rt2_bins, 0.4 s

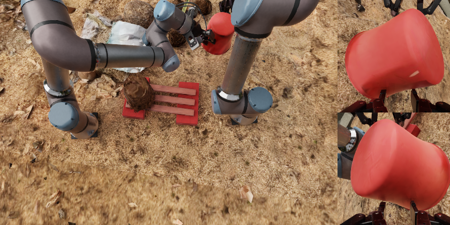R 434 -377 194, -74 -4 -68, 59 44 -67, 42. L 314 -257 196, -4 -74 -67, -43 -60 68, 43. Camera -243 -12 978, 27 -2 -96, -9 -100 -1

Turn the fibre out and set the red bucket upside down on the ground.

0 140 107 78 126 129 116 134 145 109 76 128 129 115 133
